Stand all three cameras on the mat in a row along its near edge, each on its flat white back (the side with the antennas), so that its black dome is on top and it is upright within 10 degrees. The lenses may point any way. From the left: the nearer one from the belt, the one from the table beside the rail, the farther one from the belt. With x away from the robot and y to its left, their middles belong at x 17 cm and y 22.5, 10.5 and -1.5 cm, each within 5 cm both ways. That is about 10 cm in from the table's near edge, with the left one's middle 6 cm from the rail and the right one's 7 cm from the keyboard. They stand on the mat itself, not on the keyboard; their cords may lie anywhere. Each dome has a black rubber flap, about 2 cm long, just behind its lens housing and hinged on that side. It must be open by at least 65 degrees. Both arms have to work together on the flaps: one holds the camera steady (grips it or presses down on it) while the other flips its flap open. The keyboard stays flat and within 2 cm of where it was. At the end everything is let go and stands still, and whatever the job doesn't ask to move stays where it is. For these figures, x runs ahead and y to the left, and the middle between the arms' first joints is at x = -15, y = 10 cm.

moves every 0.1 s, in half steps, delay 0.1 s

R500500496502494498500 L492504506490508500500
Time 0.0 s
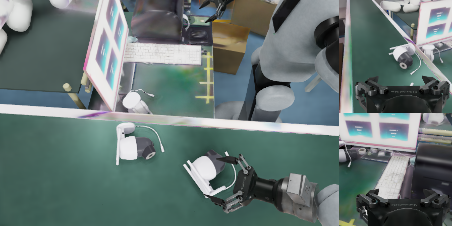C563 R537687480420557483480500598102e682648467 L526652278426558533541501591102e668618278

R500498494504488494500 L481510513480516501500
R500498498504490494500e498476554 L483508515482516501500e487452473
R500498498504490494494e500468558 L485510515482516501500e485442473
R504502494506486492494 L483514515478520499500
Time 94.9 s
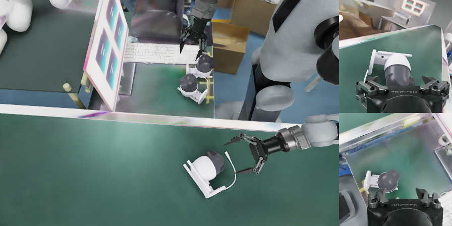C563 R520680409478595480414491550071e556540478 L550688298410536477464465587102e686600302

L476518493
L486514495e489520482
L484512495e489520480
L480514493
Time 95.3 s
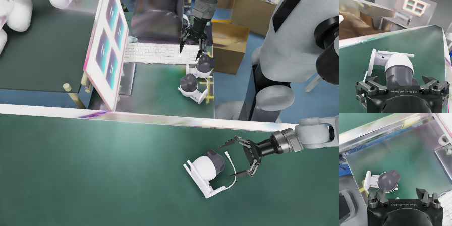C563 R520680409478595480414491550071e556540478 L546691296410536476464466587102e685607299

L476516493
L476518493
L476516493
L480516493
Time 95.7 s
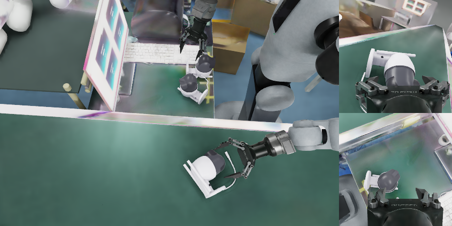C563 R520680409478595480414491550071e556540478 L541693295410536476464466587102e682613297

L484514495
L484512495
L484512497
L486510495
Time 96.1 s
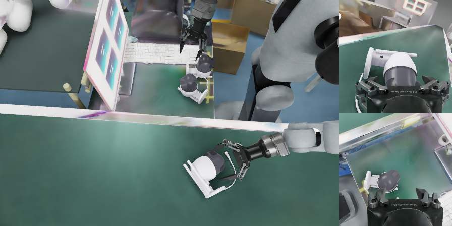C563 R520680409478595480414491550071e556540478 L538695294410536476464466587102e681617295

L488510497
L490510498
L490508498
L492508498
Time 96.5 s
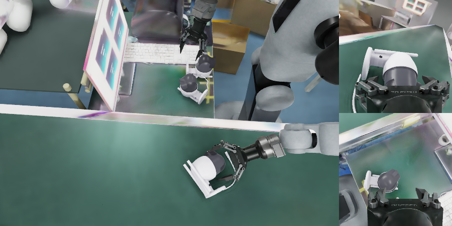C563 R520680409478595480414491550071e556540478 L535697294410536476464466587102e679621294

L490508498
L492510498
L492508498
L492508498
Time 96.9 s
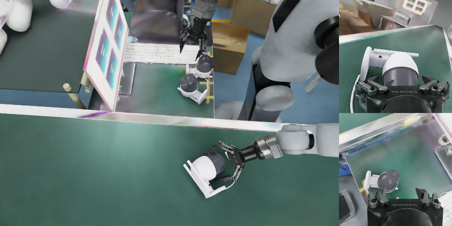C563 R520680409478595480414491550071e556540478 L534698293410536476464466587102e678623294

L490508498
L492508498
L492508498
L492508498
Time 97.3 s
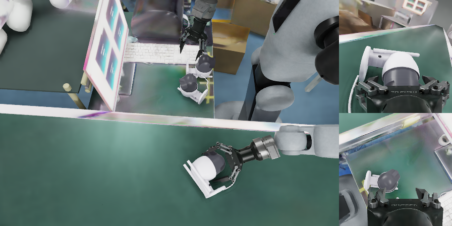C563 R520680409478595480414491550071e556540478 L532699293410536476464466587102e677625293

L492508498
L496506498
L498504500
hold
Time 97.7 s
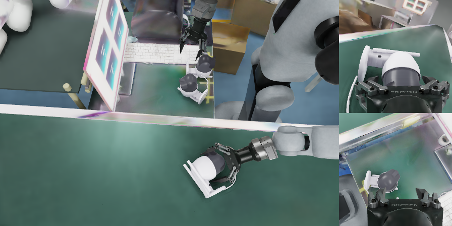C563 R520680409478595480414491550071e556540478 L531699293410536476464466587102e676626293

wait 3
L500502500500498500469
L500502500500498500469
L500500500500500500476
L500500496500500500485
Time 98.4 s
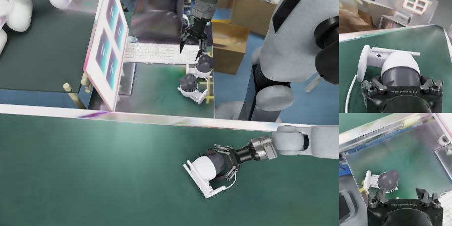C563 R520680409478595480414491550071e556540478 L531700293410536476463466587086e676627293

L500502498500498500485
L502502498500498500485
L500484500
L498466502
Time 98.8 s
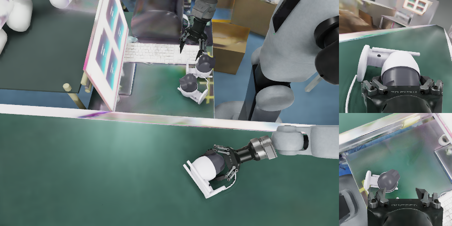C563 R520680409478595480414491550071e556540478 L531700293410536476463466586086e676627293

L490444512
L479428521
L483446519
L490470512
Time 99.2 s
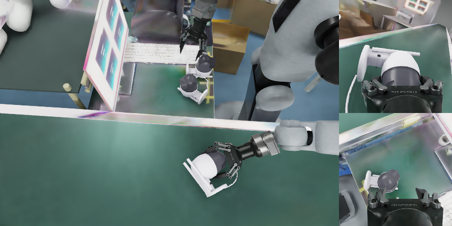C563 R520680409478595480414491550071e556540478 L530692294411537475462466586086e677624293

L496490504
L494492504
L496492504
L496492504
L496492504
L496492504
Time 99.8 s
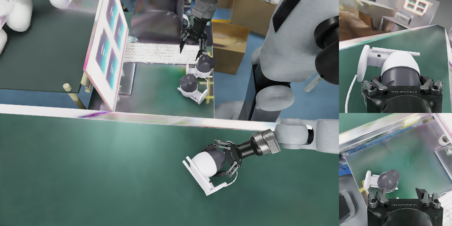C563 R520680409478595480414491550071e556540478 L529690294410537475462466586086e677623292

L498496502
hold
hold
hold
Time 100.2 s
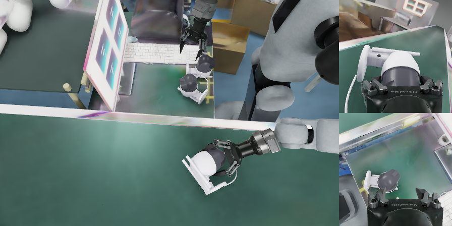C563 R520680409478595480414491550071e556540478 L529690295410536475463466586086e677623292

hold
L495498512488510499490
L491496524478520501490
L495502518484516499490
L497506514482514499490
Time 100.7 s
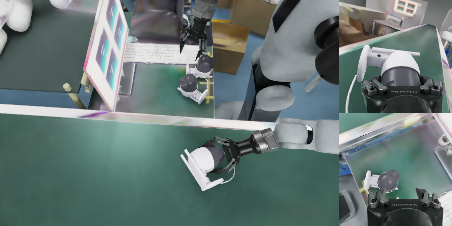C563 R520680409478595480414491550071e556540478 L527688298408533480470474592086e676622290

L495502522476518501490
L497504518484514499490
L497502516484514499490
L497500522476520501490
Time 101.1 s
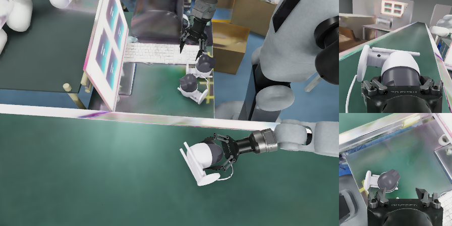C563 R520680409478595480414491550071e556540478 L526687302406530486481486597086e674621287

L499504516482514501490
L499506516484514501490
L495502522478520503490
L497502516482514501490
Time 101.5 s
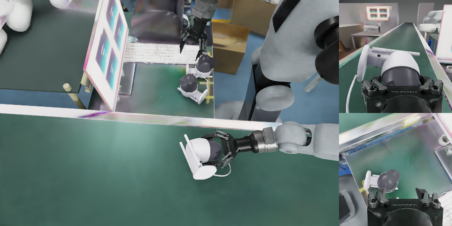C563 R520680409478595480414491550071e556540478 L525687306404526494494501600086e672620284

L499502514482514501490
L497500522476520505490
L497502514484514503490
L499504512484514503490
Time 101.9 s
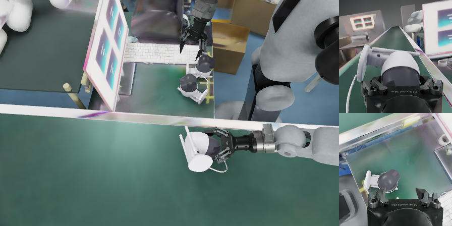C563 R520680409478595480414491550071e556540478 L524686311403523503507515599086e669619280

L497500520476520505490
L498502510484512503490
L497504512484512503490
L497500522476520507490
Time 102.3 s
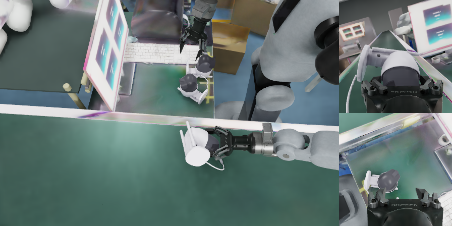C563 R520680409478595480414491550071e556540478 L523685315403521511517528594086e667619278

L495500512484514505490
L496500510484512505490
L495500520478518507490
L495500512484514505490
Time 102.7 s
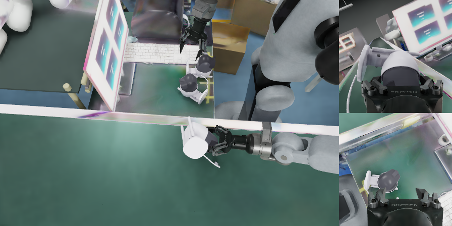C563 R520680409478595480414491550071e556540478 L522685320404519521527542586086e664618275

L496500510484514507490
L495498520476520509490
L495500512484512505490
L496498510484512507490
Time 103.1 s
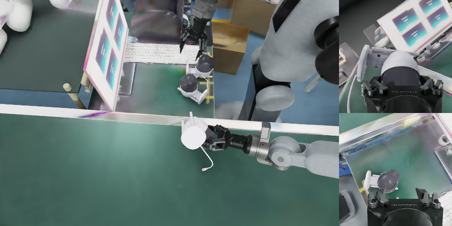C563 R520680409478595480414491550071e556540478 L522684324406517531535555576086e661618272

L495500518478520511490
L494498510486512507490
L496500510484512507490
L497500520478520511490e475494479
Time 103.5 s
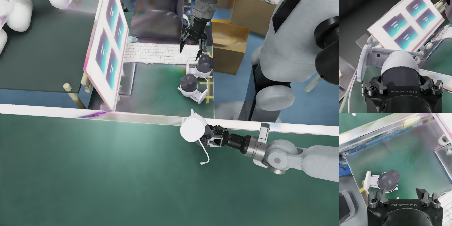C563 R520680409478595480414491550071e556540478 L521684328409517539539566564086e658618269

L493498522475524513490e467494475
L493498520473522513490
L493498520473522515490
L493500522475522515490
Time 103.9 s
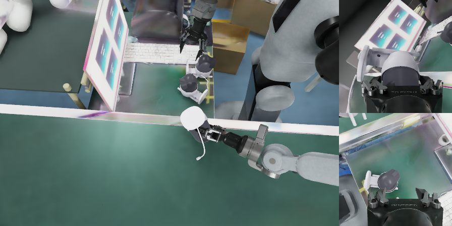C563 R520680409478595480414491550071e556540478 L521684334416517551542580543086e652617266

L493500520475522517490
L493498520475522517490
L493498520477522517490
L493498522477524517490e457492476
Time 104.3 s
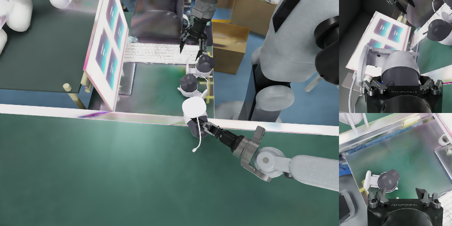C563 R520680409478595480414491550071e556540478 L521684340424518563538590520086e646617262

L493500520477524517490e455490476
L493500520477524517490
L493500518477522519490
L493498520477522519490
